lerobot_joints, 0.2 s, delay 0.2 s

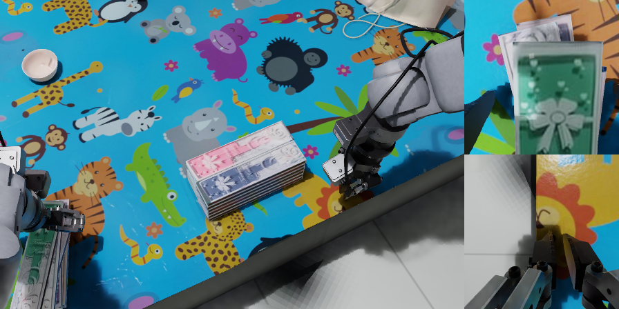R joints 10 53 -96 71 37 -19 -33, 442 -212 22, 0 12 -99, 100 0 0, 14. L joints -11 -68 114 -37 -110 25 19, 615 310 31, 19 -9 -98, -44 -90 0, 100. Camera 100 200 1015, 45 -23 -86, -45 -89 0
{"right_j1.pos": 10.5, "right_j2.pos": 53.5, "right_j3.pos": -96.1, "right_j4.pos": 71.3, "right_j5.pos": 36.9, "right_j6.pos": -18.7, "right_j7.pos": -32.6, "right_grip.pos": 14, "left_j1.pos": -11.5, "left_j2.pos": -67.6, "left_j3.pos": 113.6, "left_j4.pos": -37.3, "left_j5.pos": -110.1, "left_j6.pos": 25.2, "left_j7.pos": 19.0, "left_grip.pos": 100}

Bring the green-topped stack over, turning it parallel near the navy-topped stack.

{"right_j1.pos": 10.5, "right_j2.pos": 53.5, "right_j3.pos": -96.1, "right_j4.pos": 71.3, "right_j5.pos": 36.9, "right_j6.pos": -18.7, "right_j7.pos": -32.6, "right_grip.pos": 14, "left_j1.pos": -9.5, "left_j2.pos": -68.7, "left_j3.pos": 113.3, "left_j4.pos": -34.8, "left_j5.pos": -110.3, "left_j6.pos": 25.2, "left_j7.pos": 19.1, "left_grip.pos": 44}
